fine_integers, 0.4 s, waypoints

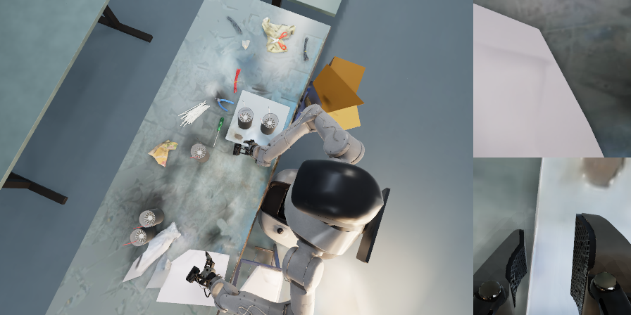R 393 -207 25, 52 -23 -82, 19 -91 37, 26. L 374 504 149, 75 -13 -65, -17 -98 0, 120. Camera 319 90 1424, 7 -14 -99, -92 -39 -1
39271,-20688,2494,26943,4099,7244,2623,37399,50404,14896,27736,-2430,12871,11980

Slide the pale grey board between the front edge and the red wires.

39022,-20613,1807,26985,4155,7165,2617,37392,50384,14908,27745,-2422,12865,12060
